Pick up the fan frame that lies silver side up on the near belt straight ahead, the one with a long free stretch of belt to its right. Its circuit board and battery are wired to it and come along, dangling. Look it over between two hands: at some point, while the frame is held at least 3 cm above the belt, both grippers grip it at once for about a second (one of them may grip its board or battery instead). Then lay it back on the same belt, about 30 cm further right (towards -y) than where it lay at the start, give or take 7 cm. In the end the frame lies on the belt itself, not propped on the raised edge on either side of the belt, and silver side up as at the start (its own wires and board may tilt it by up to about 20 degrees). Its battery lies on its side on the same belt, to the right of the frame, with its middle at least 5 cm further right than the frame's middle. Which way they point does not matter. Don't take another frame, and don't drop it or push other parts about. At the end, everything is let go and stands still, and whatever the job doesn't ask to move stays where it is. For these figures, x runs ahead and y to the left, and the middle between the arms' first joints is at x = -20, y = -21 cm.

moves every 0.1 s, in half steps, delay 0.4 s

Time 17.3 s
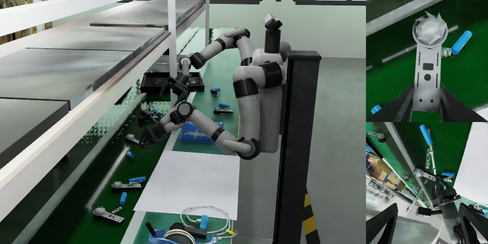C520 R481649719446567449584548473076e570587791 L456679670431567527552521583029e561662624

R475510479501490508500e463468471 L500468516486534518490
R473508480503492510500 L500468516486534518490
R471500478504492512500 L505468520488536516490
R475504477503490510500 L503466518486536516490e481440454
R477510479501490508500e467480468 L503468518486534518490e480438456
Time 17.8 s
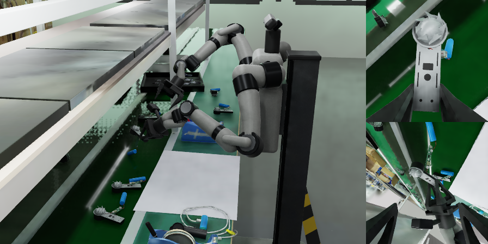C520 R476651714447565445583553483076e563582786 L458673675433561542570535562029e559653609

R477510479501490508500e465478467 L502470514486534516490
R475508479503492508500 L502476512486534514490
R471500478501492510500 L502478512486534514490
R474514473501494508500 L502476512488532514490
R478526475 L501480508490526514490e483454482
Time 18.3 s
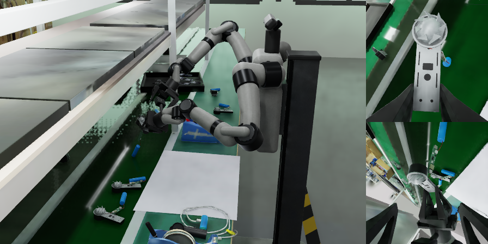C520 R471653709448563442581558492076e555578780 L459666681439557555579550535029e556641599

R482524472e472506474 L499484506492520511490e484458486
R487510482e483500482 L496486499493512507490
R488508488 L493488497497504505490
R486506488 L496494499
R486508488 L498496498
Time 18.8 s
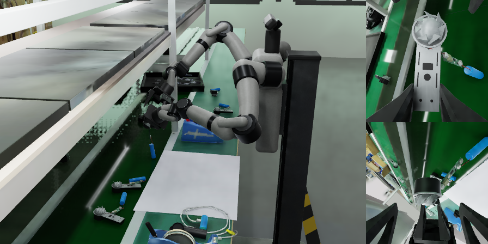C520 R465656704449562441578562498076e548578774 L462662685449556565579560509029e553633595

R490510487 L495496497e493480495
R488504488 L497496496e491476495
R490504487 L495494497
R490504487 L498494500
R490504489 L498496500
